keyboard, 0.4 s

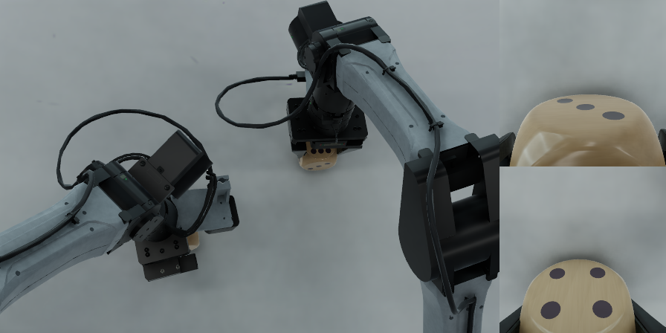R 180 945 325, 1 99 -17, 100 0 8, 50. L -21 943 201, 25 97 6, 23 1 -97, 92. Camera 972, 8 95 30, 100 -9 0

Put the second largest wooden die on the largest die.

R> x42 L> a8 r28 s3
